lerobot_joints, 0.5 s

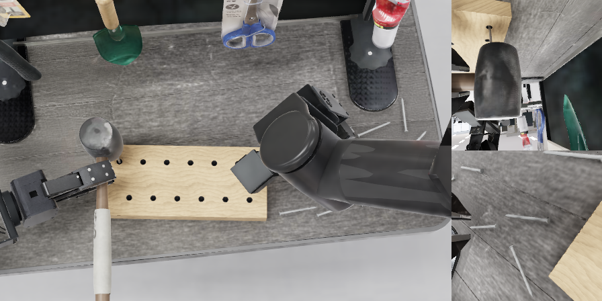R joints -69 -14 122 -67 9 43 56, 505 -203 46, 22 -42 -88, 89 46 0, 19. L joints -26 29 -25 -51 69 56 -47, 455 150 104, 32 -92 -23, -5 -26 97, 22. Camera 162 7 1112, 29 -3 -96, -11 -99 0
{"right_j1.pos": -68.9, "right_j2.pos": -14.4, "right_j3.pos": 121.6, "right_j4.pos": -66.5, "right_j5.pos": 9.1, "right_j6.pos": 43.0, "right_j7.pos": 55.7, "right_grip.pos": 17, "left_j1.pos": -26.3, "left_j2.pos": 28.5, "left_j3.pos": -25.2, "left_j4.pos": -50.6, "left_j5.pos": 68.7, "left_j6.pos": 56.4, "left_j7.pos": -47.1, "left_grip.pos": 20}

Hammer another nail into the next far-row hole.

{"right_j1.pos": -65.5, "right_j2.pos": -11.7, "right_j3.pos": 121.4, "right_j4.pos": -59.1, "right_j5.pos": 9.0, "right_j6.pos": 39.5, "right_j7.pos": 53.5, "right_grip.pos": 18, "left_j1.pos": -26.8, "left_j2.pos": 29.5, "left_j3.pos": -23.1, "left_j4.pos": -53.8, "left_j5.pos": 71.1, "left_j6.pos": 61.9, "left_j7.pos": -39.9, "left_grip.pos": 0}
